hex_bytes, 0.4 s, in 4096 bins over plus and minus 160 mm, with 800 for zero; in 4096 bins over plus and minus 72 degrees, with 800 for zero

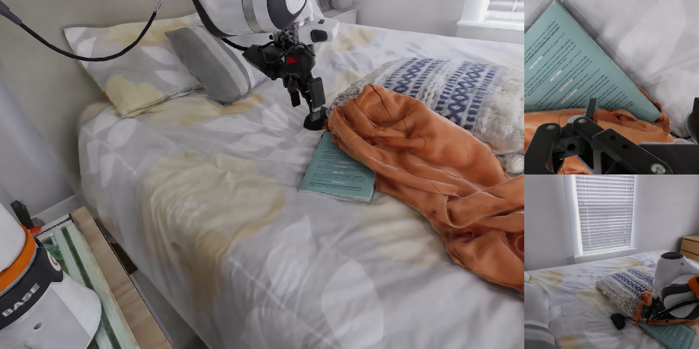R 65 353 689, 10 99 4, -40 1 92, 88. Camera 489, -7 61 79, 99 12 0

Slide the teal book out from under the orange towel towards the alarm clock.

7FA80280C8047FF806000
